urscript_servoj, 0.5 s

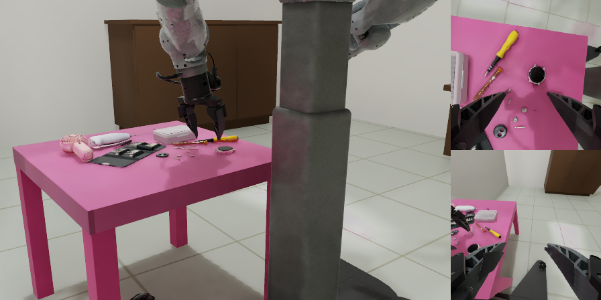R joints -139 -76 87 -108 8 4 -1, 244 -199 165, 78 13 -61, 16 -99 0, 79. L joints 82 -74 -52 -72 41 34 -58, 287 71 51, -3 -21 -98, -97 -21 8, 79. Camera -669 613 323, 81 -51 -28, -53 -85 0
servoj([-2.4265, -1.3329, 1.5105, -1.8853, 0.1354, 0.0628, -0.0235]) # right
rq_move(0) # right
servoj([1.4348, -1.2935, -0.9003, -1.2557, 0.7197, 0.5930, -1.0194]) # left
rq_move(0) # left

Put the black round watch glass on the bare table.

servoj([1.3002, -1.3634, -0.5472, -1.1781, 0.8828, 0.6281, -1.0515]) # left
